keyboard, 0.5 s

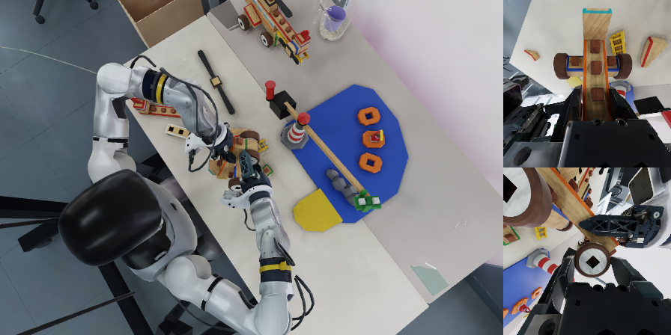R -7 690 150, -23 41 88, -44 -85 28, 51. L -52 730 172, 39 87 -29, -1 31 95, 31. Camera 900, 0 98 19, 100 0 0

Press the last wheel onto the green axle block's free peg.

R> s1 k1 q1 x34 L> f2 w5 i1 q1 x31
